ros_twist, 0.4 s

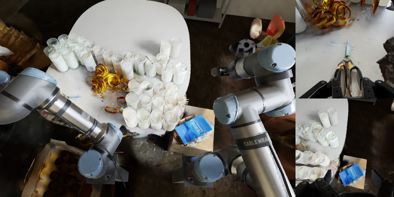R 370 -332 429, 49 1 -87, 0 -100 -1, 88. L 454 695 93, 12 -63 -77, -98 -19 1, 37. Camera -88 -9 1011, 49 3 -87, 3 -100 -2

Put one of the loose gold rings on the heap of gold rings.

right_twist: {linear: {x: 0.000, y: 0.000, z: 0.000}, angular: {x: 0.00, y: 0.00, z: 0.00}}
right_gripper: {position: 0.088}
left_twist: {linear: {x: 0.000, y: 0.000, z: 0.001}, angular: {x: 0.00, y: 0.00, z: 0.00}}
left_gripper: {position: 0.037}
